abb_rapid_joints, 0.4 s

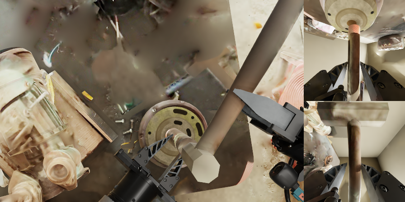R joints 112 -17 -131 -121 -8 -26 -28, 417 -195 411, 65 76 2, -2 -1 100, 32. L joints -26 -91 62 -129 81 54 -48, 339 -121 214, 56 -76 -31, 81 59 1, 33. Camera 431 -73 866, -1 -2 -100, -16 -99 2
T_ROB_R: MoveAbsJ [111.9,-16.8,-131.3,-121.2,-8.0,-25.9,-27.6], vmax, fine, tool0;
T_ROB_R: g_MoveTo 32.5;
T_ROB_L: MoveAbsJ [-25.7,-91.4,62.0,-128.6,80.9,53.7,-47.5], vmax, fine, tool0;
T_ROB_L: g_MoveTo 32.7;

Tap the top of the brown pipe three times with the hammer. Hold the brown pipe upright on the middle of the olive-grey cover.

T_ROB_R: MoveAbsJ [111.9,-16.5,-131.0,-121.7,-7.8,-25.5,-27.2], vmax, fine, tool0;
T_ROB_R: g_MoveTo 0.0;
T_ROB_L: MoveAbsJ [-24.0,-89.9,62.0,-128.6,84.1,53.5,-49.0], vmax, fine, tool0;
T_ROB_L: g_MoveTo 0.0;
